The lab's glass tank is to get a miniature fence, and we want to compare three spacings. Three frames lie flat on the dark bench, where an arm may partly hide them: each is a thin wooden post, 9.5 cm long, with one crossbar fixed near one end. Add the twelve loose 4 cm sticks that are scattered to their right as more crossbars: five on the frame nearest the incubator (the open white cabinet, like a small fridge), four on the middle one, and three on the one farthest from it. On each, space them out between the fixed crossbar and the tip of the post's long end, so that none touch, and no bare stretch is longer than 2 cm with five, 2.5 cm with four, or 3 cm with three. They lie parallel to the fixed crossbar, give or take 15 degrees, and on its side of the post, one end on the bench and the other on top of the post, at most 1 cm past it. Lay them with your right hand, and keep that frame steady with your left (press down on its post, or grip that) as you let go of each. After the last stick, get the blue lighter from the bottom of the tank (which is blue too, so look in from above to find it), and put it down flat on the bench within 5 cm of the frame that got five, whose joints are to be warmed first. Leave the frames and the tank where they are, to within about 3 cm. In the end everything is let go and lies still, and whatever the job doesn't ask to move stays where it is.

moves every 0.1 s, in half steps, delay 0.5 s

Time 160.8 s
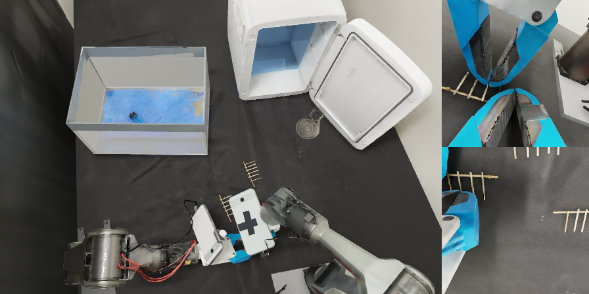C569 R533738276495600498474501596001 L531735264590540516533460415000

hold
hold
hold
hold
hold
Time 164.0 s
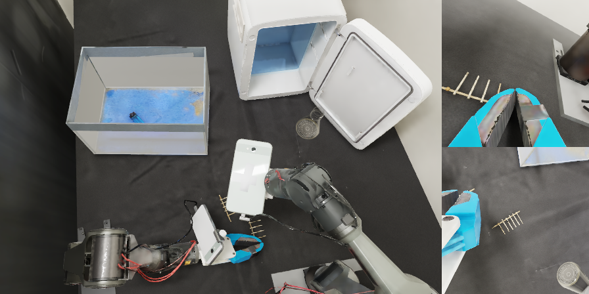C569 R507696303460587530526479594007 L531735264590540516533460415000

R411462536497516524500 L518454502501500484500
R411462536497516524500 L518452502501500484500
R411462534499516526500 L518448502503500483500
R409462535499516526500 L518446502503500483500
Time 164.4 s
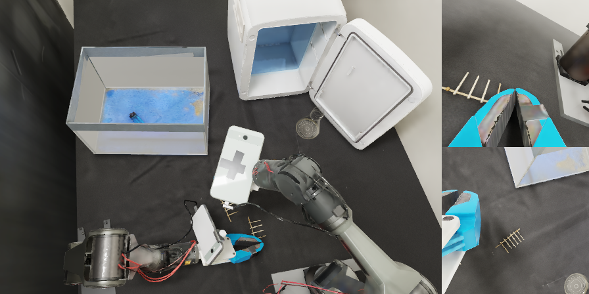C569 R494689307453582533537485591007 L531735264590540516533460415000

R411462536497516527500 L520444501503500483500
R412460538499516526500 L521440502502500482500
R412460538499516526500 L521438502502500482500
R409458535498516528500 L521436502502500482500
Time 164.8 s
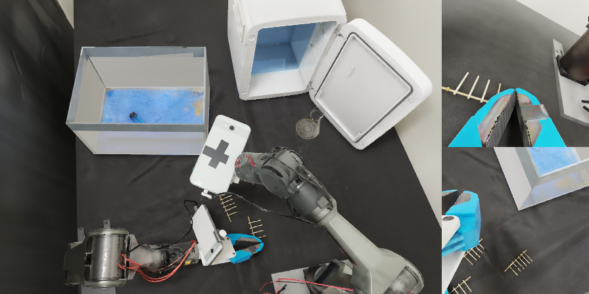C569 R482685310447578534545491589007 L531735264590540516533460415000

R413460537498516528500 L521434502503500480500
R415460539498516528500 L521434502502500479500
R419460538499514526500 L524432503502500479500
R428462534499512523500 L524430503504500478500
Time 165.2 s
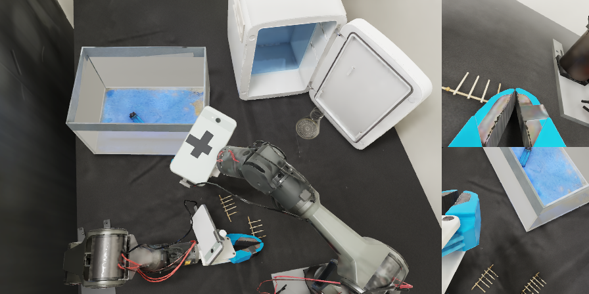C569 R467679314440571537553501585007 L531735264590540516533460415000

R440466530501512519500 L524430503504500478500
R459476525502508513500 L524430503504500478500
R465478523502508513500 L524430503504500478500
R467480523504506512500 L524430503504500478500
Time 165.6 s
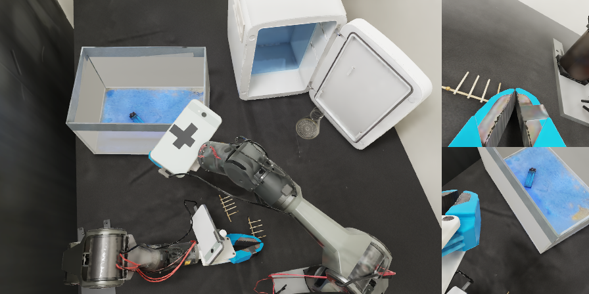C569 R456675317435565539558510581007 L531735264590541516533460415000

R466478522502506513500 L524428503504500478500
R469478519504506512500 L521434502502500479500
R472480520504506512500 L517450503501500484500
R474480519504504509500 L511470502500500490500
